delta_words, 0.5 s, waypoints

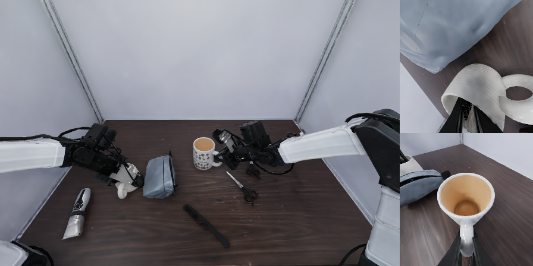R 73 498 465, -68 59 43, 54 1 84, 11. L -271 515 396, 22 89 39, -43 45 -78, 14. Camera 578, 0 63 78, 100 0 0

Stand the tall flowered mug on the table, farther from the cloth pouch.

R right 6 down 6 near 4 ccw 1 close 11 L right 0 close 14
